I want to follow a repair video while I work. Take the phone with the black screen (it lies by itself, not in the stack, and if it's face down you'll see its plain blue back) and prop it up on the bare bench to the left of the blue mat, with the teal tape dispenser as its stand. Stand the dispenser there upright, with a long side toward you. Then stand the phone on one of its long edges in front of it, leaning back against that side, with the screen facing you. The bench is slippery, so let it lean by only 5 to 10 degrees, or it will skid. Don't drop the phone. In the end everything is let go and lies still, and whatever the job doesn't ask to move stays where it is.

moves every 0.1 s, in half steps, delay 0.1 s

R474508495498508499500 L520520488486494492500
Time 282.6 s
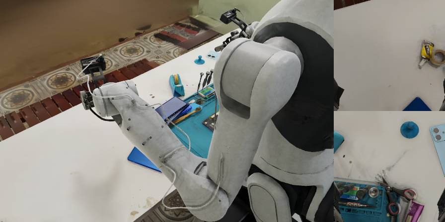C544 R560657520441560554567499574121e649649436 L446649424465557574591501542120e526642332

R447516486497514498500 L539540472475488483500
R454514484496506499500 L531524486486494489500
R454514487496506499494 L531524486483494489492
R447522489494514498493 L541540474475488483492e486492479
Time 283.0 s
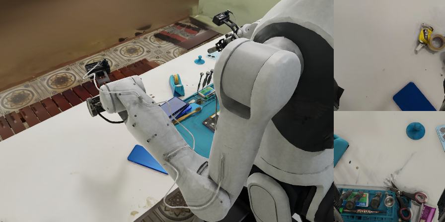C544 R553659518445561557571499570121e644650436 L451654421466567566588499547120e527642332

R456516485494508498500 L531522489486492489495e479486471
R456514485495508496500 L531528483482494491495
R446518488495514496500 L543540475474490485495
R456514485496506499500 L531524486484494488500e473486479
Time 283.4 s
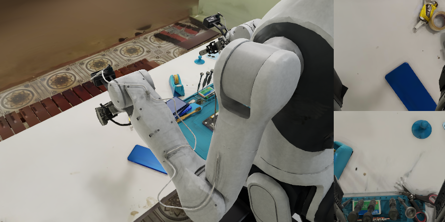C544 R544662516453564561579499562114e633650436 L459662415469582549583499555110e523640328

R456514485496506499494 L530522488486492489495e461480475
R446522488495514496494 L538538471473488486495
R456516485496508499500 L532528485481494488500
R458516485496506499500 L525528481485494490495e435452467
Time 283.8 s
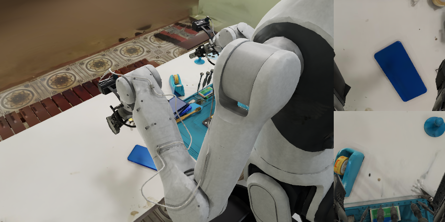C544 R534665514458566562583500556109e623650435 L466668411475590535579498561104e515635323

R451522485495512496500 L538542474480484484500e419438467
R458516485497508498500 L523532477482492491500
R460518483497506498494 L525532481486490492500
R452526483497510498494 L536544477486478486500e467472497
